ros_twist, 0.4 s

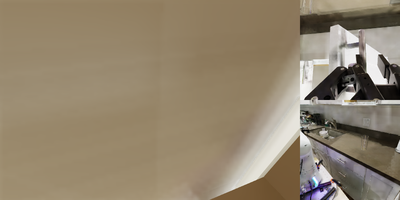R 208 251 511, 82 -3 -57, 3 100 0, 32. Camera 294 -947 997, 14 81 -58, 99 -17 0

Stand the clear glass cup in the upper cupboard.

twist: {linear: {x: -0.001, y: 0.002, z: 0.000}, angular: {x: 0.00, y: 0.00, z: 0.00}}
gripper: {position: 0.032}
